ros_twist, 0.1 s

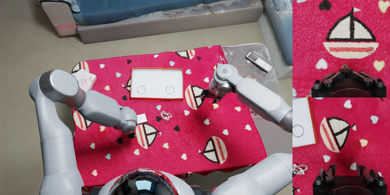R 442 -302 164, 0 0 -100, -20 -98 0, 49. L 311 82 34, 0 -2 -100, -96 -27 1, 2. Camera 58 -13 1292, 34 1 -94, -1 -100 -2

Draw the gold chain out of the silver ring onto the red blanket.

right_twist: {linear: {x: 0.000, y: 0.000, z: 0.000}, angular: {x: 0.00, y: 0.00, z: 0.00}}
right_gripper: {position: 0.050}
left_twist: {linear: {x: 0.020, y: -0.002, z: -0.023}, angular: {x: 0.00, y: 0.00, z: 0.00}}
left_gripper: {position: 0.000}
